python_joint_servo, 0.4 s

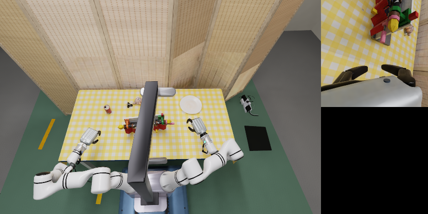R joints 26 -67 -6 -90 -88 88 7, 387 -284 221, 37 56 -74, 79 23 57, 26, tips -8 76 133, -5 124 139, -14 89 85, -32 88 81, -51 93 79. L joints 3 -55 -28 -93 118 55 -5, 330 372 192, 19 -32 -93, 87 -38 31, 26, tips 12 71 134, 16 120 140, 20 86 84, 37 87 77, 56 94 73. Camera -163 -44 1365, 53 -3 -85, -5 -100 1
right.servo_j([0.449, -1.170, -0.103, -1.576, -1.529, 1.538, 0.126])
right.gripper.move(0.026)
right.move_thumb(-0.008, 0.076, 0.133)
right.move_index(-0.005, 0.124, 0.139)
right.move_middle(-0.014, 0.089, 0.085)
right.move_ring(-0.032, 0.088, 0.081)
right.move_little(-0.051, 0.093, 0.079)
left.servo_j([0.059, -0.953, -0.486, -1.629, 2.067, 0.966, -0.085])
left.gripper.move(0.026)
left.move_thumb(0.012, 0.071, 0.134)
left.move_index(0.016, 0.120, 0.140)
left.move_middle(0.020, 0.086, 0.084)
left.move_ring(0.037, 0.087, 0.077)
left.move_little(0.056, 0.094, 0.073)

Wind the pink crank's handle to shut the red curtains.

right.servo_j([0.443, -0.990, -0.200, -1.573, -1.599, 1.479, 0.194])
right.gripper.move(0.031)
right.move_thumb(-0.008, 0.076, 0.132)
left.gripper.move(0.030)
left.move_thumb(0.012, 0.072, 0.134)
left.move_index(0.016, 0.120, 0.139)
